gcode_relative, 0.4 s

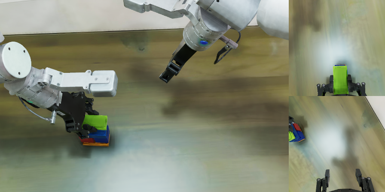R 500 -46 187, 16 26 -95, 85 -53 0, 57. L 414 136 111, -6 -47 -88, -99 11 1, 30. Camera 112 40 843, 44 -3 -90, -7 -100 0

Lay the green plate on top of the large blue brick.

T1 G91 G1 X0.0 Y0.0 Z0.0 A0.0 B0.0 C0.0 S58.1
T2 G91 G1 X-0.2 Y0.4 Z-7.9 A0.0 B0.0 C0.0 S18.9
